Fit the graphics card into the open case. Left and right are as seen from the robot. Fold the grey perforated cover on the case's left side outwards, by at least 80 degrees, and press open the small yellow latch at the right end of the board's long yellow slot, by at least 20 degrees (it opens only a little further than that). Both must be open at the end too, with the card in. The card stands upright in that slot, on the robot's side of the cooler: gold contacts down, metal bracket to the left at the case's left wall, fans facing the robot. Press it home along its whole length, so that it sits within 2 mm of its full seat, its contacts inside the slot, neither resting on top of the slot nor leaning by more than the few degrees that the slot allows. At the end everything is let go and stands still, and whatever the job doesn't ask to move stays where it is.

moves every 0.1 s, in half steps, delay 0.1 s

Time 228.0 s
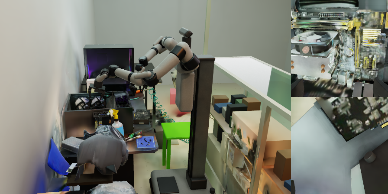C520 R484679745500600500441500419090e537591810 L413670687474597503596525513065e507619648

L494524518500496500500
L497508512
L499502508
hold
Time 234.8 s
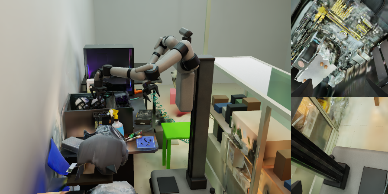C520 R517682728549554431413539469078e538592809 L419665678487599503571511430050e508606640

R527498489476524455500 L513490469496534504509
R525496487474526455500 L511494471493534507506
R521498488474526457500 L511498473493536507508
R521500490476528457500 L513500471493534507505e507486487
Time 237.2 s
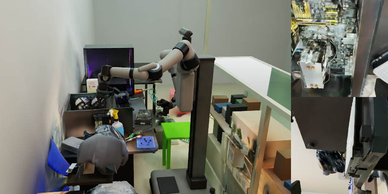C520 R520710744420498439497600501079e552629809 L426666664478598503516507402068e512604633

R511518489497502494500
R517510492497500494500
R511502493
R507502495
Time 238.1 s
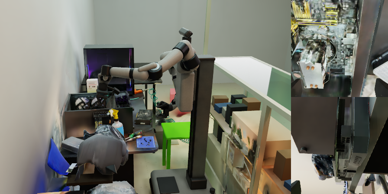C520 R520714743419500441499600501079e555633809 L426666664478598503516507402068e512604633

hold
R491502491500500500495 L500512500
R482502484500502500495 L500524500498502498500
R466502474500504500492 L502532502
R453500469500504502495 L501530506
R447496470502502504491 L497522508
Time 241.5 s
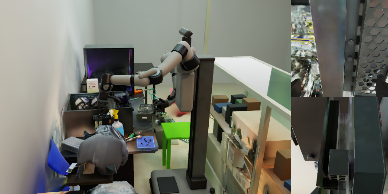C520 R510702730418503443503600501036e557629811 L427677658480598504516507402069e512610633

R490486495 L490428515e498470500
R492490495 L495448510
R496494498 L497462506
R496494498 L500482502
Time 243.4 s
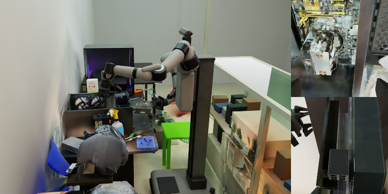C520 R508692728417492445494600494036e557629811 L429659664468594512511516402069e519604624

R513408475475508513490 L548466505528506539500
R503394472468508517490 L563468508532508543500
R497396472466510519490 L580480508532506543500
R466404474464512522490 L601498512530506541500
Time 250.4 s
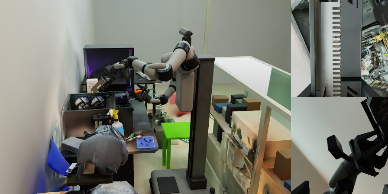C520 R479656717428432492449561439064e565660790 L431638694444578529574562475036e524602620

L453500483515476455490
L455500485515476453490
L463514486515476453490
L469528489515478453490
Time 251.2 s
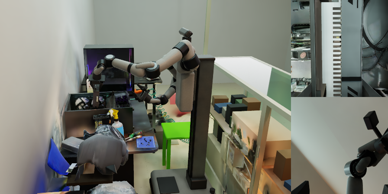C520 R479656717427432492450561439064e567660789 L418652685489593534599506515036e509605639

Re513506493 L504608504503500492490
L500606500
L500600500
L502596502
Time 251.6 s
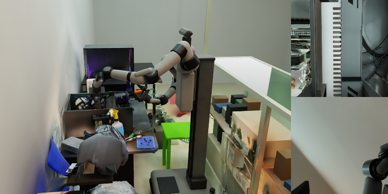C520 R479656717427432492449561439064e568661789 L418673685494593536598500518036e507613643

L505570488
L506544477
L503518468
L502506464
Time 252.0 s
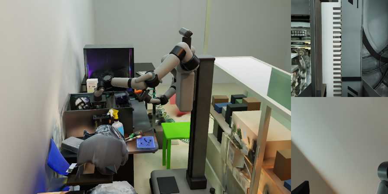C520 R479656717427432492449561439064e568661789 L420685684495593537599499517036e508619644

L503504472
L501504486
L500502496
hold
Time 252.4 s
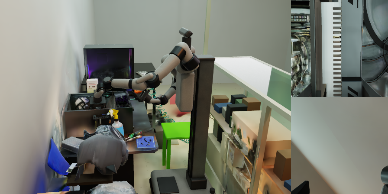C520 R479656717427432492450561439064e568661789 L420686679494593536598499518036e509619642

hold
hold
hold
hold
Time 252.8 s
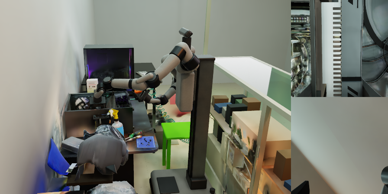C520 R479656717427432492450561439064e568661789 L420686680494593536599500517036e509619642

L499502492
L500506484500502500490
L500510482
L502512484498504498490
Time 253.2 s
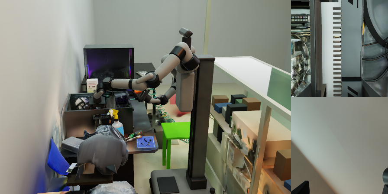C520 R479656717427432492450561439064e568661789 L419686679494593537599500516036e509619642

L501514488
L500514496
L500512496
L500510496
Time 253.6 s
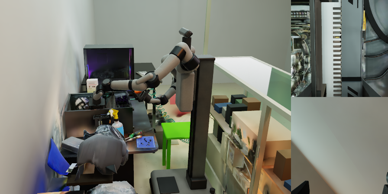C520 R479656717427432492450561439064e568661789 L419688677495593536599500515036e508620643

L500510496
L498510496
L500506496
L500504496
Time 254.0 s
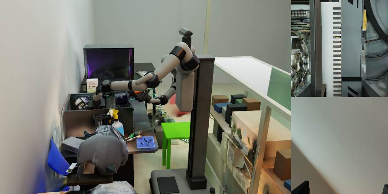C520 R479656717427432492450561439064e568661789 L419690677495593536599499515036e508620644

L500502496
L500502496
L500502496
L500502496
L500502496
L500500496
L500500496
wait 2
L500504498
L500508498
L502512498
L502514498
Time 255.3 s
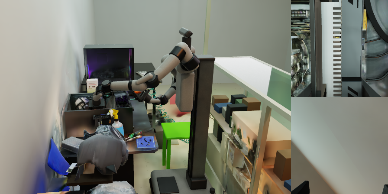C520 R479656717427432492450561439064e568661789 L419690677496593536599499515036e508620645

L502514498
L500512498
L500512498
L502512498
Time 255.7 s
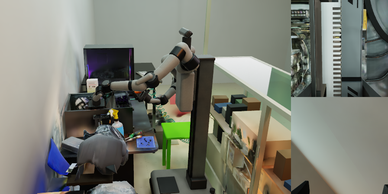C520 R479656717427432492450561439064e568661789 L419690677496593536599499514036e508620645

L502510498
L502510498
L502508500
L502508500
L502510500
L500508502
L500508500
L502508500
L500508498
L500508500
L500508500
L500508498
L500504500500498500520
L500502500500498500520
L500500500500498500523
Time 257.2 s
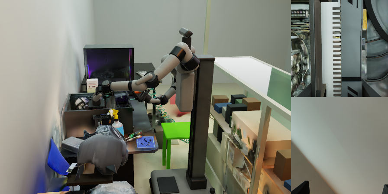C520 R479656717427432492450561439064e568661789 L418691677495593536599500514044e508620645

L506498503500500498509
L506484505
L505470507
L506448501
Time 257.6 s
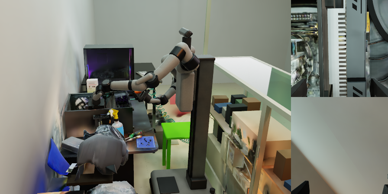C520 R479656717427432492450561439064e568661789 L417688678493593536599502514059e508620644

L508432503
L508428505
L508432505
L510456501
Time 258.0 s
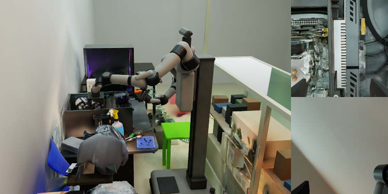C520 R479656717427432492450561439064e568661789 L417675679493593536599503514059e508615641

L510474499503498494500
L510492501503498494500
L510502501503498494500
L510502503503498494500
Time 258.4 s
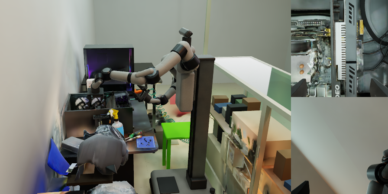C520 R479656717427432492450561439064e568661789 L417670679492593536599503514059e508613640

L510502503503498494500
L510502503
L510502503
L506502501
L504502500
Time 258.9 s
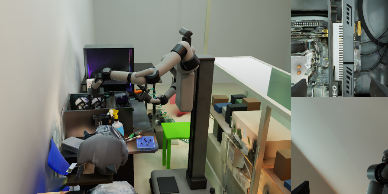C520 R479656717427432492450561439064e568661789 L418670679494593536599501515059e508612640

hold
hold
hold
hold
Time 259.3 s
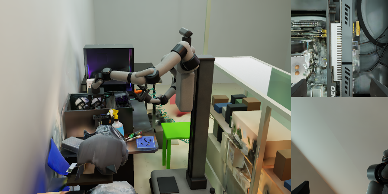C520 R479656717427432492450561439064e568661789 L418670679494593537599500515059e508612640

hold
hold
hold
hold
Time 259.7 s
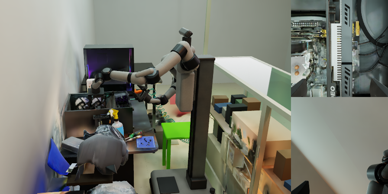C520 R479656717427432492450561439064e568661789 L418670679494593537599500515059e508612640

hold
hold
hold
hold
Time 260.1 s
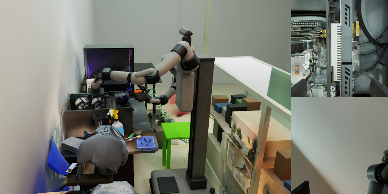C520 R479656717427432492450561439064e568661789 L418670679494593537599500515059e508612640

done
